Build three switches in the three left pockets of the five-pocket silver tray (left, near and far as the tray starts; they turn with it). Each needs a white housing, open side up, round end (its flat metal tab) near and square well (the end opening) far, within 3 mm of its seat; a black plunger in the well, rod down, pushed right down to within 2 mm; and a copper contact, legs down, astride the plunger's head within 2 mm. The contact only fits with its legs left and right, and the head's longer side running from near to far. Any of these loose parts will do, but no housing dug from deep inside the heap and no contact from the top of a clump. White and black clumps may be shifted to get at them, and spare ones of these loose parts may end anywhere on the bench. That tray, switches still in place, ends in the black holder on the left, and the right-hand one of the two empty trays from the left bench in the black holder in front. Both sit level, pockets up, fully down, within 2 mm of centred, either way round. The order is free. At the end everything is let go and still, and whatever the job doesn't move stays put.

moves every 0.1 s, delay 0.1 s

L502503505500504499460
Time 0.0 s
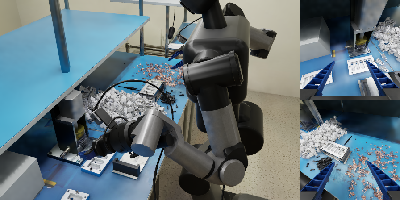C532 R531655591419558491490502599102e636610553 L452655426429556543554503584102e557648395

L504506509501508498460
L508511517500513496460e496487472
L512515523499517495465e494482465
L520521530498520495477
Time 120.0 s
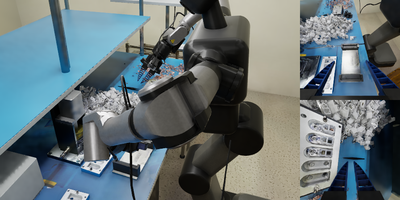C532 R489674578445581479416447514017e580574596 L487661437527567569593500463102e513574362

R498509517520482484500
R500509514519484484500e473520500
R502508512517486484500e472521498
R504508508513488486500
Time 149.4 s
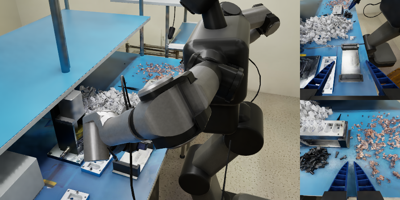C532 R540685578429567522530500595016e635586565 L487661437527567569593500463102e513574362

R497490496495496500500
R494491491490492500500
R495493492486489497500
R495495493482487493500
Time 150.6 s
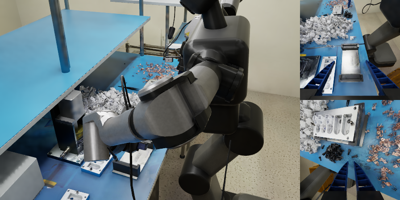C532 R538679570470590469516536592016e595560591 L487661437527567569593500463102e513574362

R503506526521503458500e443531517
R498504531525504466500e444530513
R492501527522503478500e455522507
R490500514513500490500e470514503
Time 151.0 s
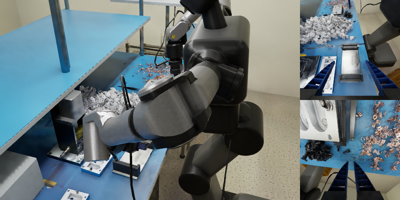C532 R542682576514598486530509595016e580568595 L487661437527567569593500463102e513574362

R495501503504499497500
hold
hold
hold
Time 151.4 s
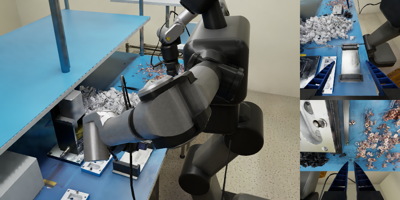C532 R541682578520598494530500595016e574571596 L487661437527567569593500463102e513574362

R499502499
R498504499
R499506499
R501508499
R501508499
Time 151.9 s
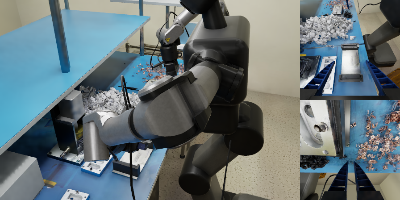C532 R540684578519598494530500595016e573572596 L487661437527567569593500463102e513574362

R501508499
R501506499
R502504499
R502503499
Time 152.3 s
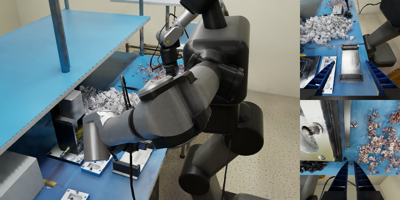C532 R540686578519598494530500595016e572573596 L487661437527567569593500463102e513574362

R502503499
R501502499
hold
R501501500500500499494
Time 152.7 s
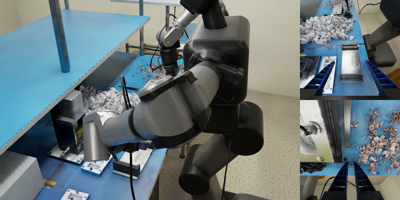C532 R540687578519598494530500595016e571573596 L487661437527567569593500463102e513574362

R501501500500500499494
R501501499500500500492
R501501499500500500493
R501500499499500500495
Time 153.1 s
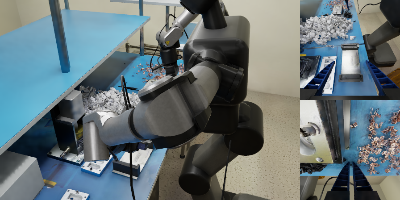C532 R540687578520598494530499595005e571574596 L487661437527567569593500463102e513574362

hold
hold
hold
hold
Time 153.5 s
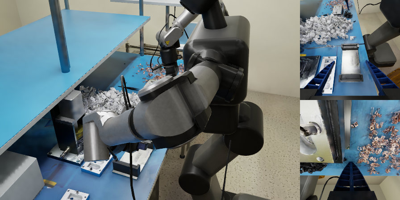C532 R540687578520598494530500595000e571574596 L487661437527567569593500463102e513574362

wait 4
R500498500500500500518
R500496500500500500518
R501492499500500500511
R502490498
R501492499
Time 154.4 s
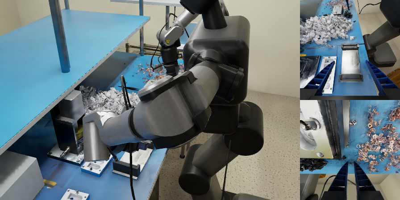C532 R541685578520598493531500595017e572573596 L487661437527567569593500463102e513574362

R500494499
R499497499
R499498499
hold
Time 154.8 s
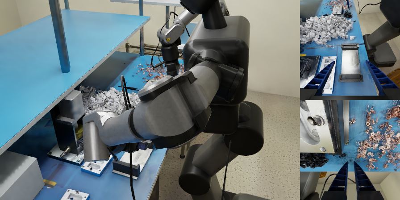C532 R541683578520598493531500595017e573572596 L487661437527567569593500463102e513574362

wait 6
R500503499
R501505499
R502508499
R502509499
R501508500
R501506500
